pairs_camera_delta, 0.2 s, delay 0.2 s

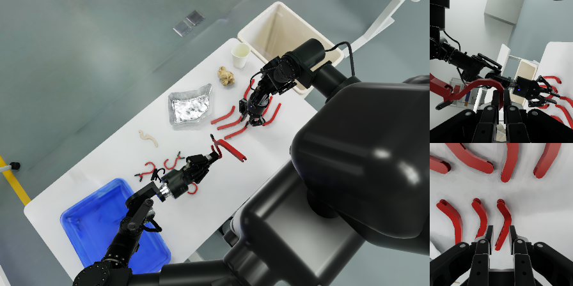R 129 -89 1130, -23 44 87, 63 74 -21, 25. L -3 41 800, 79 -53 30, 7 57 82, 8. Camera 1121, 0 -26 -96

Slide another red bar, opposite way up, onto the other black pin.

R: position x=+3 y=+11 z=+2 rotation rx=+1.3 ry=-1.4 rz=-8.5 grip=+1 | L: position x=+0 y=+2 z=+0 rotation rx=+1.9 ry=+2.2 rz=-0.1 grip=-8
